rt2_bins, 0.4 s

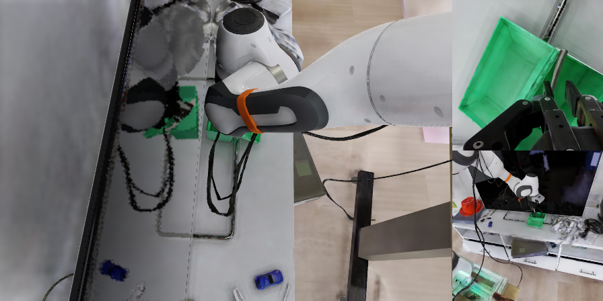R 649 -150 76, 5 4 -100, 82 56 6, 20. Camera 576 217 828, 8 -34 -94, -97 -23 1

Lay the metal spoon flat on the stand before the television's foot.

0 127 128 118 128 128 128 196
